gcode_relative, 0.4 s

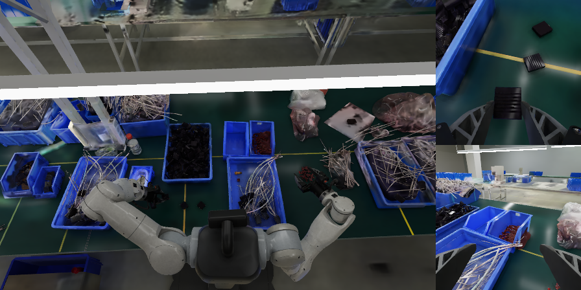R 359 -401 275, 88 37 -28, 39 -92 1, 82. L 342 329 78, 15 -50 -85, -97 -25 -3, 33. Camera -157 36 1321, 56 -2 -83, -4 -100 -1

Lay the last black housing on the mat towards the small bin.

T2 G91 G1 X-22.9 Y1.0 Z-30.3 A-0.1 B1.0 C-6.0 S19.6
